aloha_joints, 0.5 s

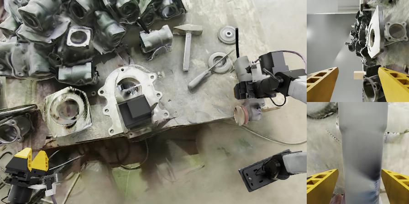R joints -12 90 48 -35 1 4, 292 -371 34, 22 -5 -97, -26 -97 -1, 79. L joints 45 100 23 77 76 90, 321 405 158, 86 -51 -1, -1 1 -100, 74. Camera 151 86 807, 29 -11 -95, -35 -94 0
[0.788, 1.747, 0.397, 1.343, 1.325, 1.577, 0.79, -0.208, 1.575, 0.837, -0.605, 0.020, 0.062, 0.84]

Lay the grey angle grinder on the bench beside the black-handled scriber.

[0.788, 1.747, 0.397, 1.343, 1.325, 1.577, 0.80, -0.208, 1.579, 0.837, -0.605, 0.020, 0.062, 0.73]
